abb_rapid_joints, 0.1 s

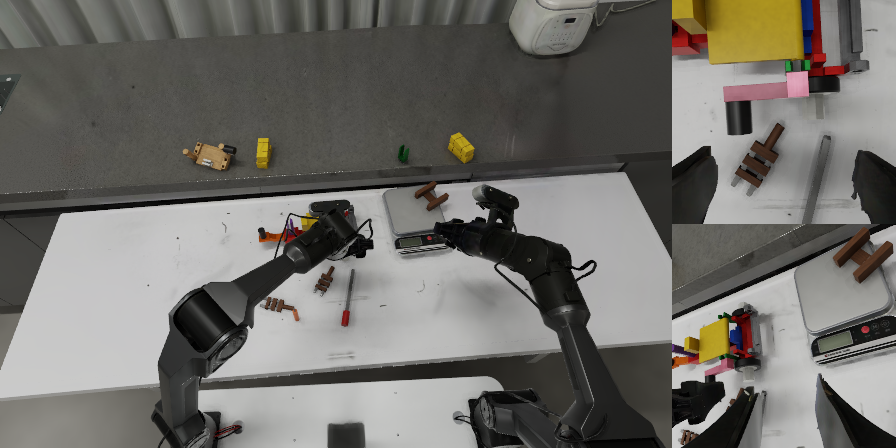R joints -1 62 -54 30 46 0, 304 -214 246, 63 36 -69, -2 -88 -48, 29. L joints -46 112 -93 16 62 -53, 340 7 119, 34 2 -94, 0 -100 -2, 76. Camera -98 10 933, 53 -1 -85, -5 -100 -2
T_ROB_R: MoveAbsJ [-0.6,62.3,-54.0,30.1,45.6,-0.5], vmax, fine, tool0;
T_ROB_R: g_MoveTo 29.5;
T_ROB_L: MoveAbsJ [-46.5,111.5,-93.0,16.1,62.3,-53.3], vmax, fine, tool0;
T_ROB_L: g_MoveTo 76.1;

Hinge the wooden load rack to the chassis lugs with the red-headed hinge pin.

T_ROB_R: g_MoveTo 29.3;
T_ROB_L: MoveAbsJ [-49.9,110.8,-89.0,12.9,61.7,-50.0], vmax, fine, tool0;
T_ROB_L: g_MoveTo 76.8;
